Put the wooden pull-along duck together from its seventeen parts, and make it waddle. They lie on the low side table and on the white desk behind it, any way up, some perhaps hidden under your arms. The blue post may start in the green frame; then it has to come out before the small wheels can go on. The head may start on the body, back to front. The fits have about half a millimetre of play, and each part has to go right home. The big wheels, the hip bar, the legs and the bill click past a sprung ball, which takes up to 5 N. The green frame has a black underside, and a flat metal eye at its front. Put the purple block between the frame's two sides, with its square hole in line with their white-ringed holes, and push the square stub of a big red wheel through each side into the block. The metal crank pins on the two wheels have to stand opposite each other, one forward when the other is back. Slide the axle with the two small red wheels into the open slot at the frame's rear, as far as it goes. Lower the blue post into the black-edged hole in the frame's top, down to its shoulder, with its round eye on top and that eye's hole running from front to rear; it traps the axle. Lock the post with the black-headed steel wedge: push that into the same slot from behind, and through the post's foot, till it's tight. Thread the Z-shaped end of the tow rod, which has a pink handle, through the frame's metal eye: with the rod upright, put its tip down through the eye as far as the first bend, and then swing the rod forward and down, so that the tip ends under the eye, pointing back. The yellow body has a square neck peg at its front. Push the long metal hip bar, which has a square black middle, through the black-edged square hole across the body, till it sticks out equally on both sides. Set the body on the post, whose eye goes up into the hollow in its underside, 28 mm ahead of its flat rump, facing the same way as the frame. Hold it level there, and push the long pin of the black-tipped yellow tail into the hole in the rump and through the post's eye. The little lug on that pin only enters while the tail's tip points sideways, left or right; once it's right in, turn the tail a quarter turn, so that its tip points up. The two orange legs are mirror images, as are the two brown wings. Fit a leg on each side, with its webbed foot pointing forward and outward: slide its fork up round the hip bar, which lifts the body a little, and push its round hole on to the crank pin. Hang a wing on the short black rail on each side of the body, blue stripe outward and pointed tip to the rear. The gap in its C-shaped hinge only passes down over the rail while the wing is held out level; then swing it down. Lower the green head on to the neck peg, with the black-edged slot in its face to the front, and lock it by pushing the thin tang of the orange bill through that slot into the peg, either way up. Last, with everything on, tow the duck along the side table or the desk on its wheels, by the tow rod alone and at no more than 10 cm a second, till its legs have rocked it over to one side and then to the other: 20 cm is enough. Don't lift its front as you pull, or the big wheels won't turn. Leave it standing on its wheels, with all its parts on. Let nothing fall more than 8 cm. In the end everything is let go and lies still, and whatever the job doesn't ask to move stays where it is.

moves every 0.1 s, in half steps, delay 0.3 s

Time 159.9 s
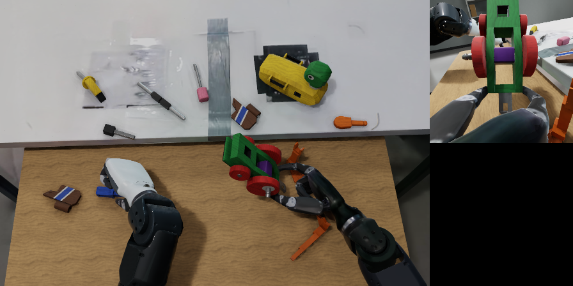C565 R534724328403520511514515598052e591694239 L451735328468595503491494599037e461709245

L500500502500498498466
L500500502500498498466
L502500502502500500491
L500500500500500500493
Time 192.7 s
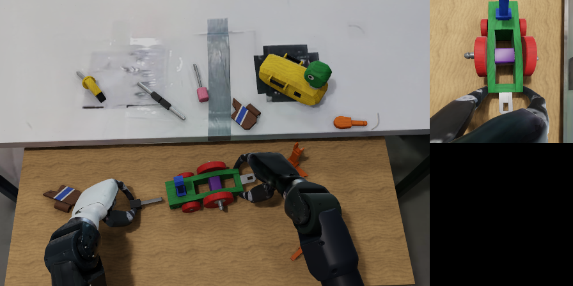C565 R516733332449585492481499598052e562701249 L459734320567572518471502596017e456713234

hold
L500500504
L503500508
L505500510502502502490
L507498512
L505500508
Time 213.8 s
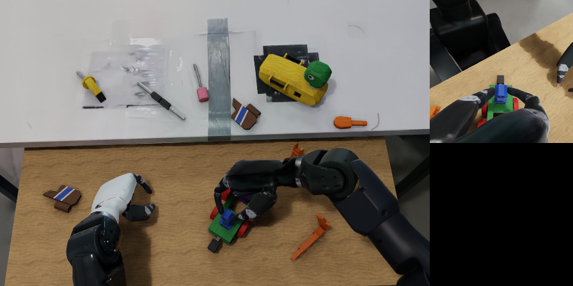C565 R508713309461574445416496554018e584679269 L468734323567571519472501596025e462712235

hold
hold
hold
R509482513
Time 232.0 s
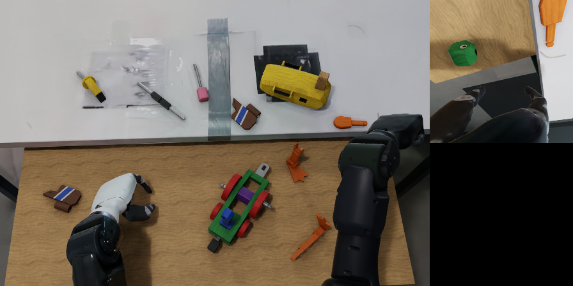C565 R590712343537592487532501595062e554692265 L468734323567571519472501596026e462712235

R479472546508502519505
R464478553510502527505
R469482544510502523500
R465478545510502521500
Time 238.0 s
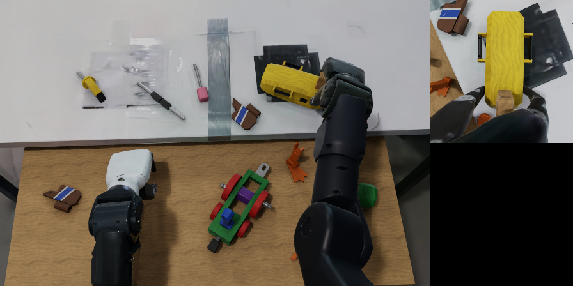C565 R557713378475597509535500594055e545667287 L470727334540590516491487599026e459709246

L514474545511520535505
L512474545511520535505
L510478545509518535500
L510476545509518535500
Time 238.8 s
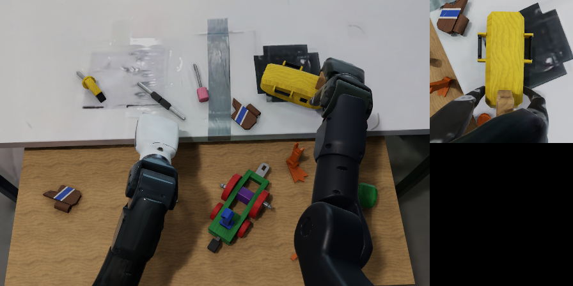C565 R557713378475597509535500594055e545667287 L474720349499598520523480595027e456703260

L509482543509518535500
L507482544509518535500
L509484543509518537500
L509484543509518537500
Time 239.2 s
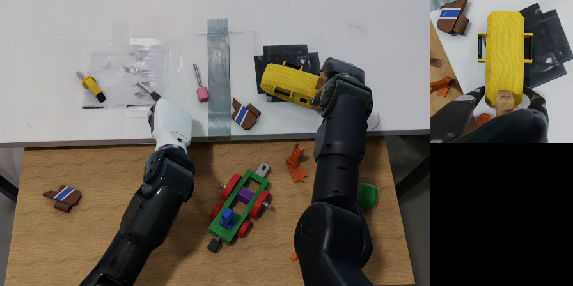C565 R557713378475597509535500594055e545667287 L476718356478594527539483590027e455699267

L509488539509516533500
L507490536506514528500e492472533
L504492530506512524500e492476529
L502490520505508516500
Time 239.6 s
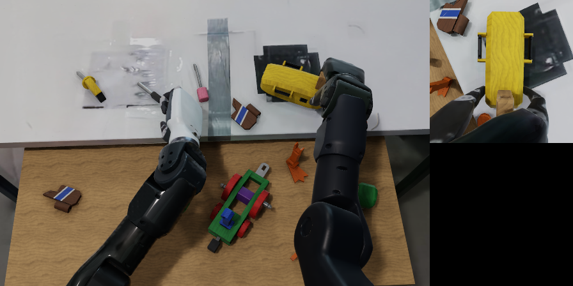C565 R557713378475597509535500594055e545667287 L477716363460584536553489584027e455695272

L501492516505504510500
L501494518505506512500
L504496520505506514500
L504496520505506514500
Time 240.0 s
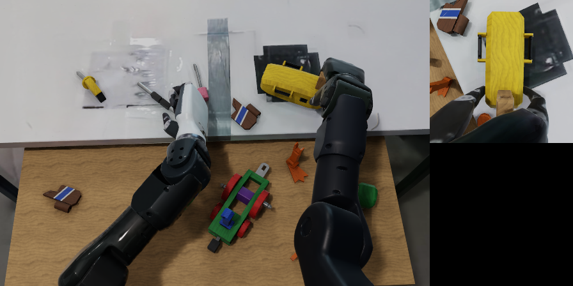C565 R557713378475597509535500594055e545667287 L478716367452578541560496580027e454691276

L505496518505506514500
L505494514503504510500
L505494508
L506492504
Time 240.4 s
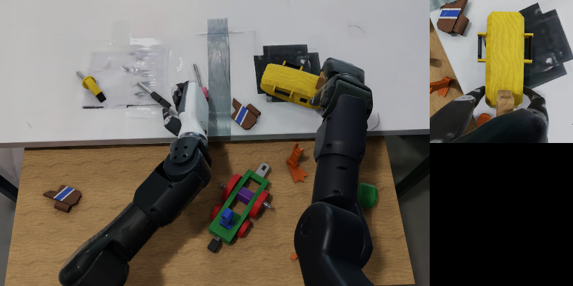C565 R557713378475597509535500594055e545667287 L478716370447572544563500577027e455690278

L506492502
L504494502
L504496502
L504496502
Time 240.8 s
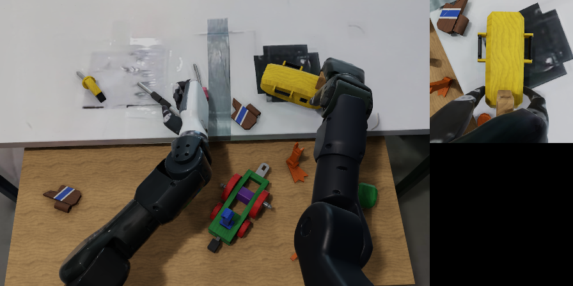C565 R557713378475597509535500594055e545667287 L478716372445570545564501577027e455689279

L504496502
hold
hold
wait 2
L494512504
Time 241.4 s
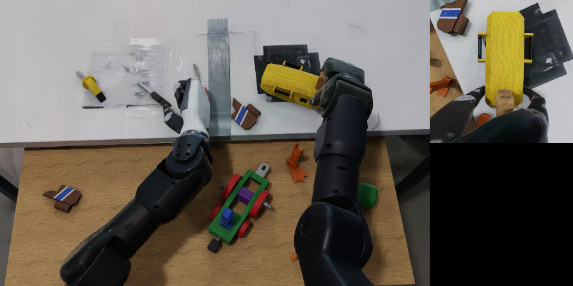C565 R557713378475596509535500594055e545667287 L479716372445570545564501577027e455688279

L490522507
L488524507
L490520505
L492514505
L492512507
L492510507
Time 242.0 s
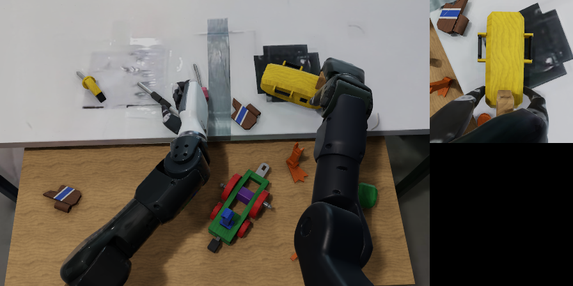C565 R557713378475596509535500594055e545667287 L477719373445570545564501576027e455688279

L492510505
L492510507500500498500
L494508504
L494504502
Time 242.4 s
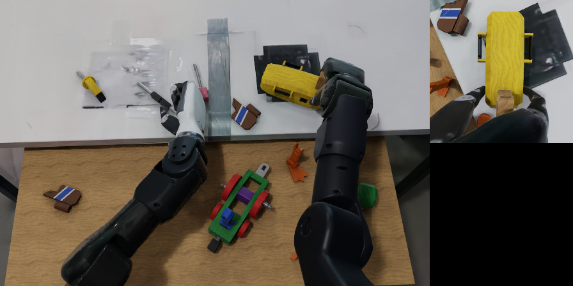C565 R557713378475596509535500594055e545667287 L476721374445570546565501576027e456688279

hold
L498500502500498498470
L498500500500498498470
L498500500500500498490
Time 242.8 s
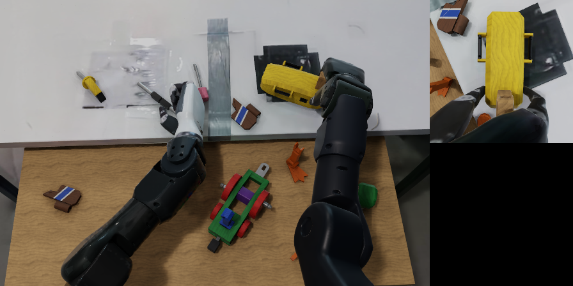C565 R557713378475596509535500594055e545667287 L476722374445570546565501576027e456688279

L498500500500500500494
L498502500500500500494
L498502500500500500493
hold
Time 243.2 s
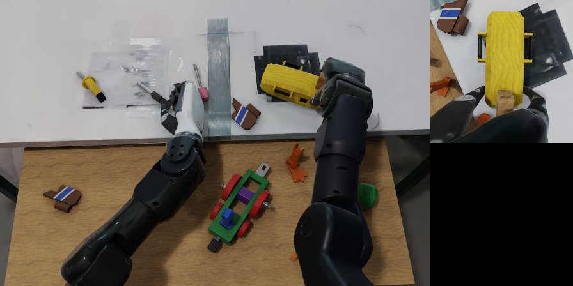C565 R557713378475596509535500594055e545667287 L475722375445570546565501576011e456688279

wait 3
R498478498502498500490 L500476498500500498493
R496454496502496498490 L498452498498500496493
R497446490511488491490 L498450494495500484493
R499440488525480486490 L497460492490500473493
R494458478529478484490 L497468490489502467493
R492476473527478482490 L495474488487502465493
R484486471525478482490 L493478487487500465493e460498505
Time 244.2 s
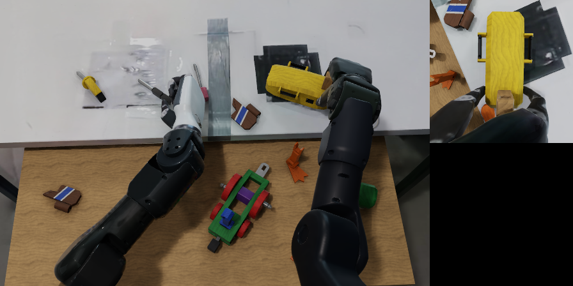C565 R559708375479597511532496595055e544671284 L477715374452576544565497576011e453688280

R480484473527476482490 L493478488487500467493e458494507
R478480474529476482490e526558444 L489476493490500469493
R478482474527476482490e540556443 L493476492491498467493
R486490471526478476490 L495478490489498465493
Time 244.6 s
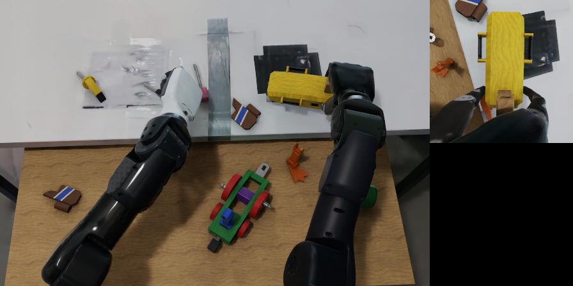C565 R559704370488596525516477596055e543683275 L478711371475590536564488576011e447688280

R494490472526480476490 L499484486487500465493e464494503
R486490473526478478490 L497484486487498465493e460494503
R478488474527476480490e556532450 L487482491490496469493
R474490474527476480490e566528449 L493480490489496467493
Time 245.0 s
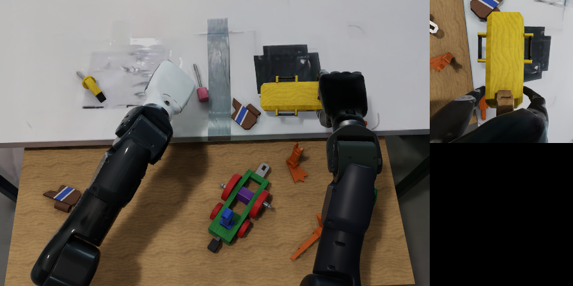C565 R555702365495591540498459591055e547693265 L480706369499596529560477577011e443688280

R480494473526478476490 L499484488489496465493
R478496474525478480490 L501488486487496465493
R472492474527478480490e553510462 L499490486487496465493e479504494
R466494477527476480490e562506467 L499488488487496465493e477502494
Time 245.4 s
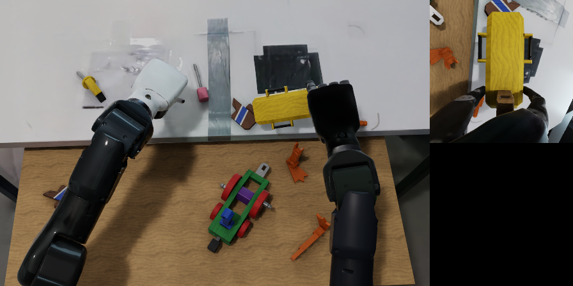C565 R550700361499583555478446581055e556699255 L480703367523595521552469579011e438687280

R468498476525476480490 L493488490487494467493
R468500478525478480490 L497488488485494465493
R466498481527478480490 L499490486485494465493
R462500479525476482490e543492487 L501492486485494465493
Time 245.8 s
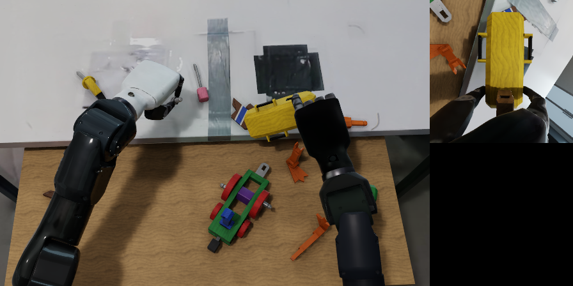C565 R545701356500573569459437566055e565701247 L482700364546587514542465583011e436689279

R460500479525478482490e546490492 L505492484485494465493
R462502481527478480490 L509492483483496465493
R459502483527478480490 L509492483483496465493
R455506483525478482490 L507494485483494465493
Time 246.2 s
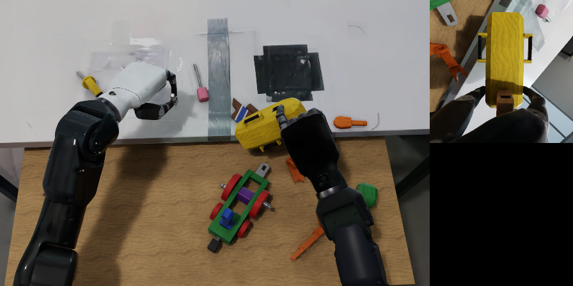C565 R539702352498560580442434548055e570701243 L482696362566574509529463588011e436690277

R451504486525478482490 L507496483481494465493
R441508489527476484490 L509496481481494465493
R433508491527478484490 L509494483481496465493
R452500500517486491490 L507498487488498479493
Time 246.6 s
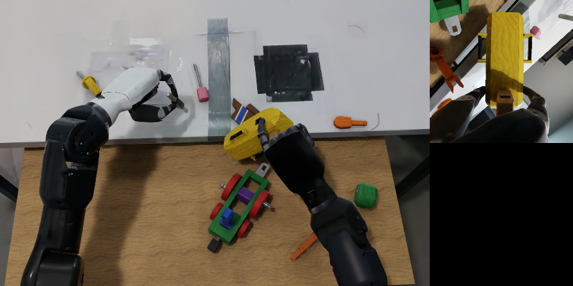C565 R531704347492546588427437527055e574701242 L483694359582557505517467593011e438693275

R470488504508494499490 L507498489486496479493
R489480509 L509496485482496471493
R493480509 L511494483479496467493
R492480507 L511496483477496468493
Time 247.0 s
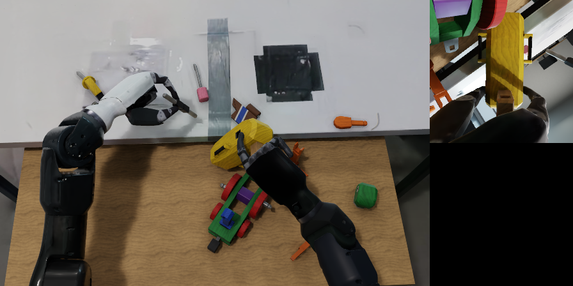C565 R523709345486537592418443510055e573700244 L484692357592540503508474596011e441695272

R492480507 L511494483477496468493
R492480507 L511494481477496468493
R492482505 L511496481477496468493
R496488502 L513498481475496468493
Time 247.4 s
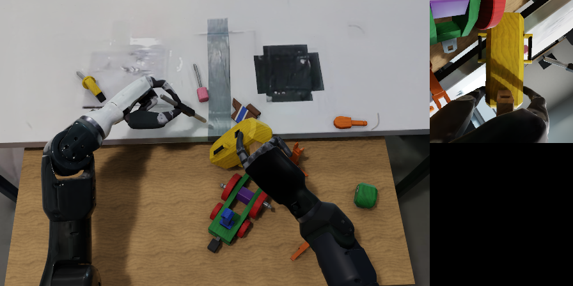C565 R523709345486537592419443510055e572700244 L485691355598520502500487599011e445697270

R500494502 L513500483475496468493
L513502481476498470493
L515508487485500481493e539502489
L515512493496500494493e536500493
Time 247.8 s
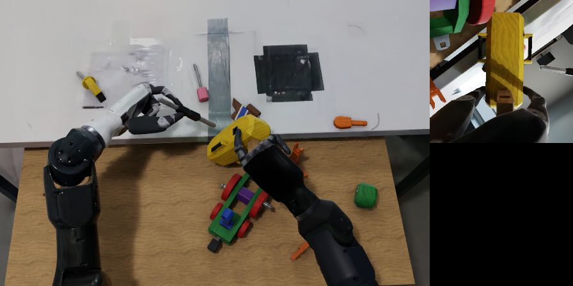C565 R522707346485535593419442509055e572700245 L486690352600498505495504600011e450699268

L520508496
L516504495
L512506497
L512508499
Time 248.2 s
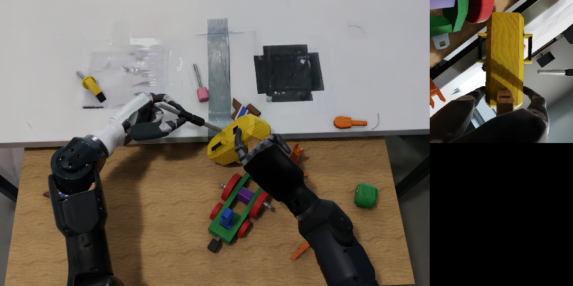C565 R522706346485535593419442509055e572700245 L488691350599488507494514599011e455699266

L516510499
L512506497
L506504498
hold
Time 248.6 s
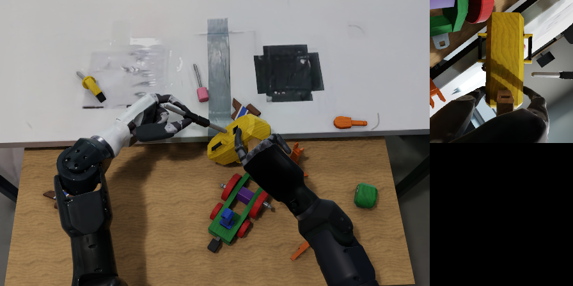C565 R522706346485535593419442509055e572700245 L490692350599487507495513599011e457699266

hold
hold
hold
hold
hold
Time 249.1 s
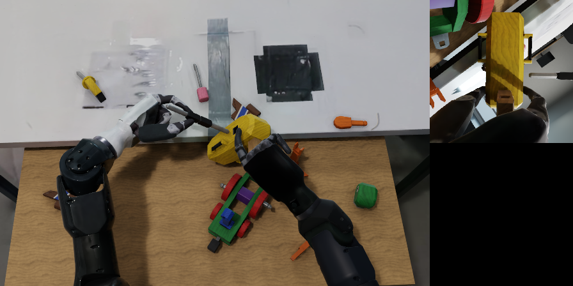C565 R522706346485535593419442509055e572700245 L491692350599487507495513599011e457699266

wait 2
L504498502
L508494505500500498494
L509494507
L511496507
L511494507502500498494
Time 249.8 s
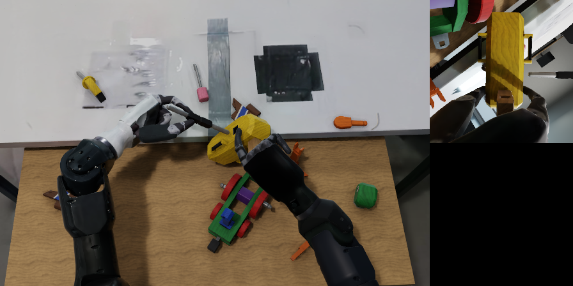C565 R522706346485535593419442509055e572700245 L491693350599487507495513599011e457699265

L511492507
L506494506
L502492504
L500492504e510494505
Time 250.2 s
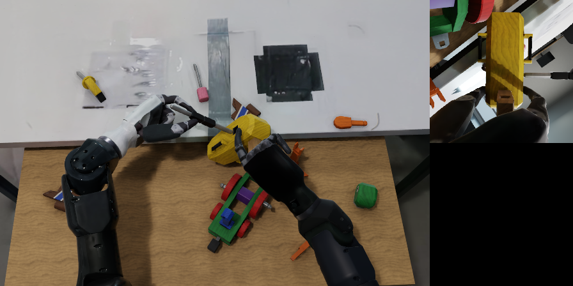C565 R522706346485535593419442509055e572700245 L493693351599487507495514599011e458699266

L500492504e510494505
L504492502
L502494500
hold
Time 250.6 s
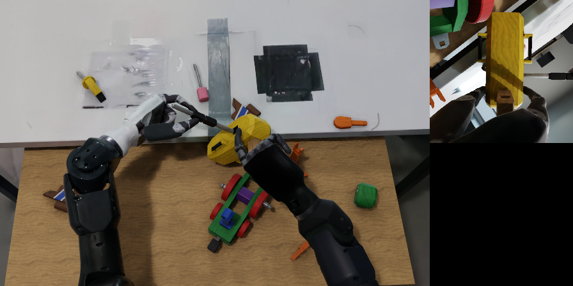C565 R522706346485535593419442509055e572700245 L493693351599487507495514599011e459699266

hold
hold
hold
L506506500
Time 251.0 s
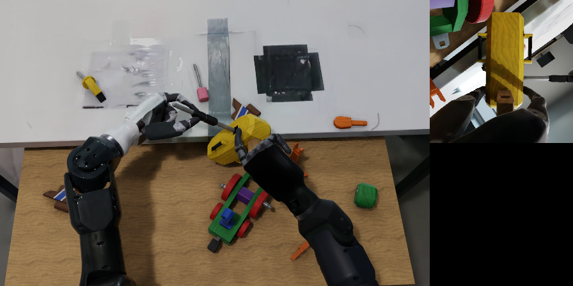C565 R522706346485535593419442509055e572700245 L494693352599486507495513599011e460698266

L512512499
L516514497
L514514497
L516516497
